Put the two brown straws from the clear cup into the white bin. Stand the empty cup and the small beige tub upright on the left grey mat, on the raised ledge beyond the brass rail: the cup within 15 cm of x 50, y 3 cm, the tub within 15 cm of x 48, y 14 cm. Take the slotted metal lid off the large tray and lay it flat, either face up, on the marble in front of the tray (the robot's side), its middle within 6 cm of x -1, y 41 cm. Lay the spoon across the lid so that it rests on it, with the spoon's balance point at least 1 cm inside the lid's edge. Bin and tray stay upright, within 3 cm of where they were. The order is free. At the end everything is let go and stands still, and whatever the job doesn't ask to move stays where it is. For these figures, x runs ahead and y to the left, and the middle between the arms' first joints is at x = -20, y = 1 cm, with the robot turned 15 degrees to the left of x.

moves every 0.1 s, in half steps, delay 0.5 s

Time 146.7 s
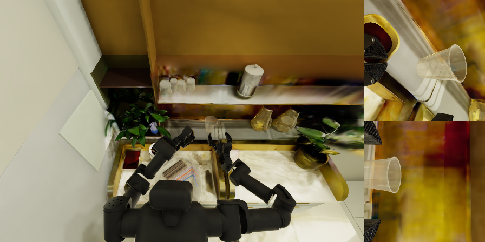C552 R564741415489499599599500511106e620719285 L523759418549559564571516431005e442743325

L500512531497496503496
L499510527
L498506523498498504496
L500506516e500468516
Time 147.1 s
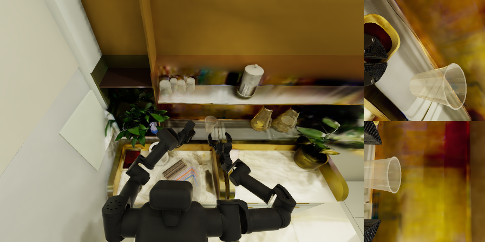C552 R564741415489499599599500511106e620719285 L523759428542561567577516438005e442734332

L498502517500498503496
L494502515
L498506510
L502506509
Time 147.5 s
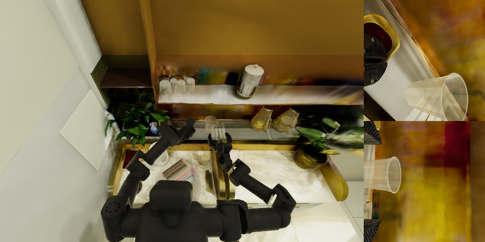C552 R564741415489499599599500511106e620719285 L524762434540563566578515439005e443727336

L502508506e495482507
L501504504e495484507
L494502505
L494500502
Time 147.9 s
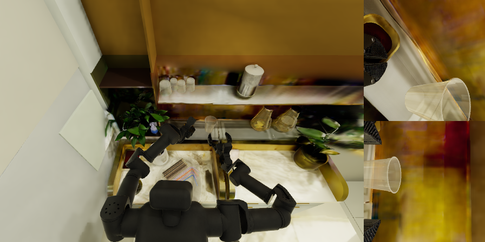C552 R564741415489499599599500511106e620719285 L523763436538563567578516440005e443724337

hold
hold
hold
hold
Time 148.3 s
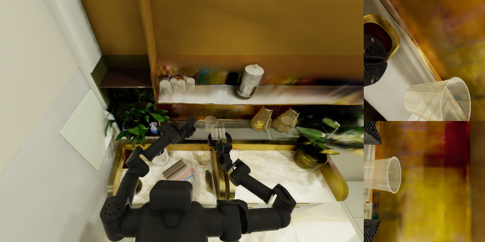C552 R564741415489499599599500511106e620719285 L524764437539563567578516439005e443722338

L500502500
L500504500
L500506500
L500508500
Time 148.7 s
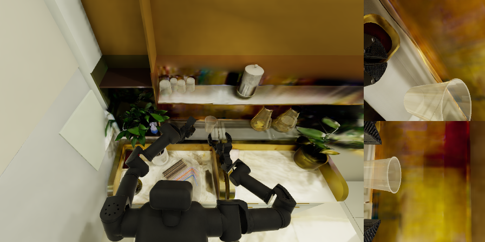C552 R564741415489499599599500511106e620719285 L523764437539563567578516440005e442721338

L500508500500498500522e494488505
L499506498499500498522e491486505
L494502502500500503518
L498500501500500500507
L501492492
L496484485
L485468476500500500508e468488506
L483458464500500500508e459488503
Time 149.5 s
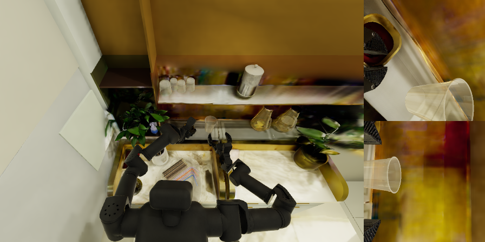C552 R564741415489499599599500511106e620719285 L522764437538564567578516440025e441721339

L481464461501500502518
L489478459500500500514
L490492464500500500510
L493494470
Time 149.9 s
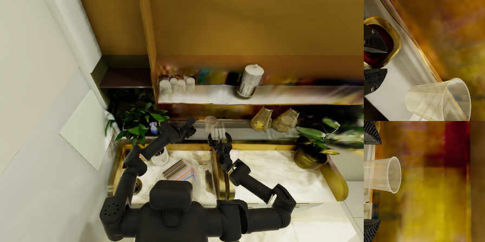C552 R564741415489499599599500511106e620719285 L522761434539564566579515440027e438721339

L495496475
L496498480e480492501
L496498483e478488502
L491496489
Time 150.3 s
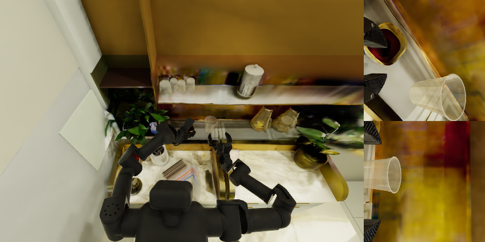C552 R564741415489499599599500511106e620719285 L519756426538564567579516440045e432721338

L497496487
L496498485
L495500488
L496502493
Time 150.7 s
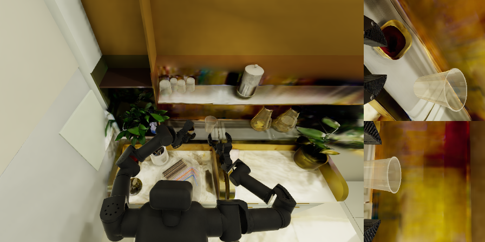C552 R564741415489499599599500511106e620719285 L518755422538564567579516440045e429722338

L497502497e491492502
Le494490502
hold
hold
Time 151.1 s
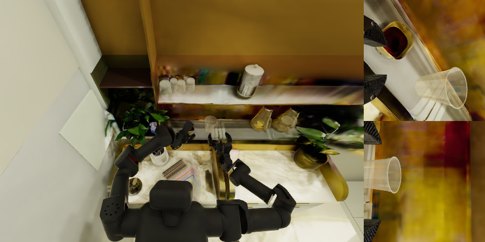C552 R564741415489499599599500511106e620719285 L518754420538563567578516440045e427722338

hold
hold
hold
hold
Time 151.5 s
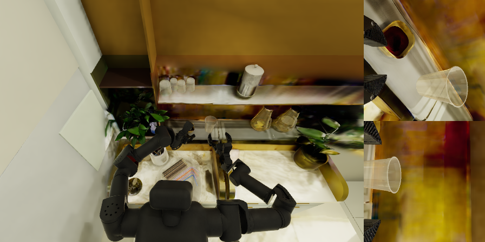C552 R564741415489499599599500511106e620719285 L518754419538564567578516440045e426721338

hold
hold
hold
hold
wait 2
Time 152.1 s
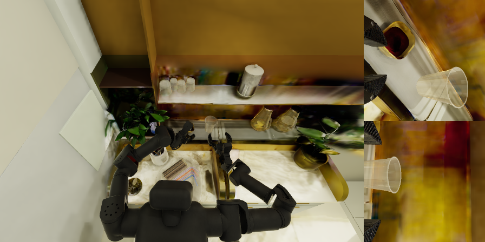C552 R564741415489499599599500511106e620719285 L517754419538564567578516440045e426721338

hold
hold
hold
hold
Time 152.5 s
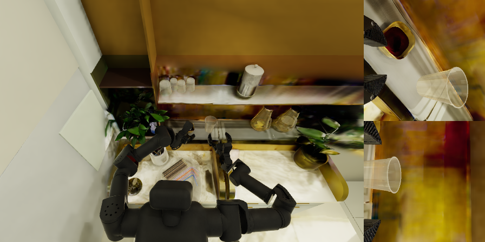C552 R564741415489499599599500511106e620719285 L517754419538564567578516440045e426721338

hold
hold
hold
hold
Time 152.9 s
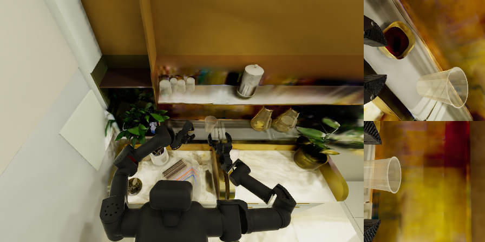C552 R564741415489499599599500511106e620719285 L517754419538564567578516440045e426721338

done
